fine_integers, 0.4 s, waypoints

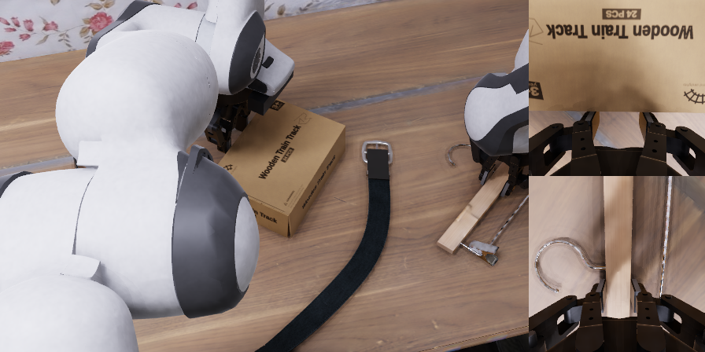R 540 -398 24, -1 0 -100, -81 -58 1, 27. L 711 -3 58, 1 3 -100, -73 68 1, 45. Camera 20 115 871, 58 -14 -80, -24 -97 0
54030,-39825,2449,27898,-14318,-168,2693,71053,-333,5756,-12439,28609,318,4492

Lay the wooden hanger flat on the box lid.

54364,-38905,12677,28212,-13672,-91,0,71302,3003,13788,-12419,28603,307,4534
